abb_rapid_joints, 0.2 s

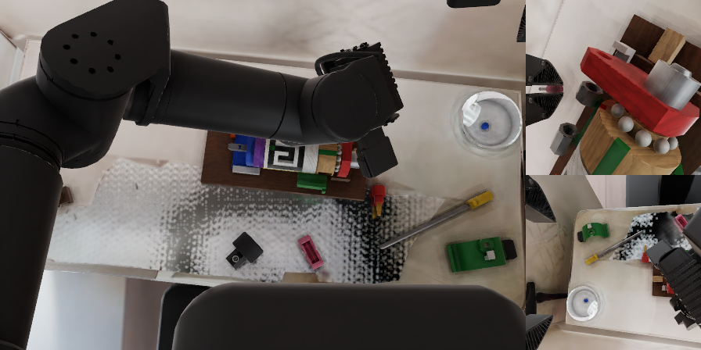R joints -153 -30 151 -119 -66 41 56, 382 -236 307, -15 -13 -98, 99 1 -15, 100. L joints 106 175 67 -82 -30 34 -78, 449 -6 29, 27 27 -93, -56 83 8, 10. Camera 135 36 855, 21 2 -98, 9 -100 0
T_ROB_R: MoveAbsJ [-152.5,-30.0,151.1,-118.7,-66.2,41.1,56.1], vmax, fine, tool0;
T_ROB_R: g_MoveTo 100.3;
T_ROB_L: MoveAbsJ [105.8,174.9,66.5,-82.4,-30.5,33.5,-78.0], vmax, fine, tool0;
T_ROB_L: g_MoveTo 10.1;

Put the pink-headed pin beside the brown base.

T_ROB_R: g_MoveTo 100.2;
T_ROB_L: MoveAbsJ [107.4,174.4,68.1,-81.8,-33.0,32.5,-79.0], vmax, fine, tool0;
T_ROB_L: g_MoveTo 0.0;
